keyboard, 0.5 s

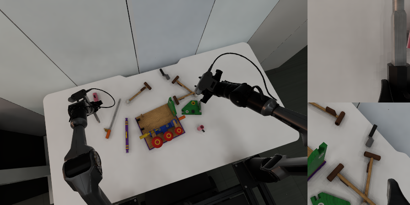R 206 675 309, -43 71 56, 44 -38 81, 35. L -332 867 243, -13 95 27, 86 -2 50, 22. Camera 916, 0 95 31, 100 0 0

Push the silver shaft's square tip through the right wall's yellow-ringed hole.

R> a23 r24 w6 i3 e2 j18 x1 L> d38 r33 w13 i5 e16 j10 x22
